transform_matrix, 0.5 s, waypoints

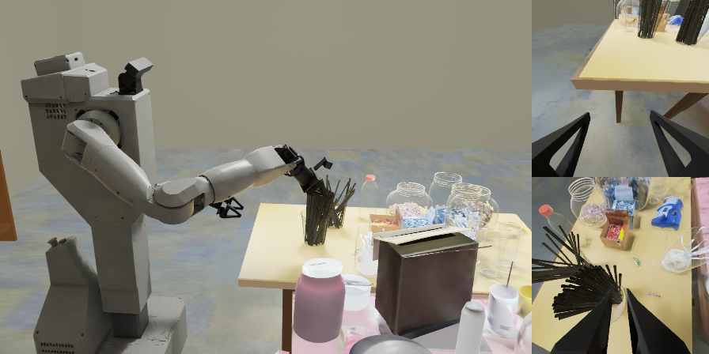R 792 -81 215, 64 25 -73, 24 -96 -12, 21. L 446 239 -5, 93 0 -38, 1 -100 2, 89. Base. Camera 735 -1733 881, -8 94 -34, 100 9 0
right matrix: 0.729 0.243 0.640 0.792 0.100 -0.963 0.252 -0.081 0.677 -0.119 -0.726 0.215; gripper: 0.021
left matrix: 0.380 0.005 0.925 0.446 0.022 -1.000 -0.003 0.239 0.925 0.021 -0.380 -0.005; gripper: 0.089
base: 0.000 0.000 0.000

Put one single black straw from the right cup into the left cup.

right matrix: 0.727 0.237 0.644 0.802 0.094 -0.964 0.249 -0.085 0.680 -0.121 -0.723 0.210
left matrix: 0.379 0.006 0.925 0.446 0.021 -1.000 -0.003 0.239 0.925 0.021 -0.379 -0.005
